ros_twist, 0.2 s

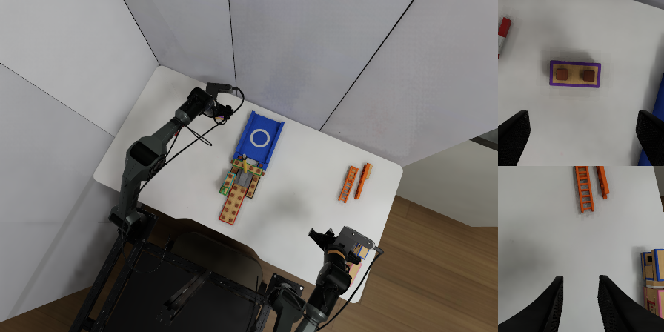R 251 -353 235, 53 -7 -85, -12 -99 0, 28. L 515 219 110, 23 1 -97, 24 -97 5, 88. Camera 153 -96 1151, 20 10 -97, 42 -91 0

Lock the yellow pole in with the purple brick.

right_twist: {linear: {x: 0.000, y: 0.000, z: 0.000}, angular: {x: 0.00, y: 0.00, z: 0.00}}
right_gripper: {position: 0.028}
left_twist: {linear: {x: 0.031, y: 0.013, z: -0.086}, angular: {x: 0.09, y: -0.01, z: -0.11}}
left_gripper: {position: 0.090}
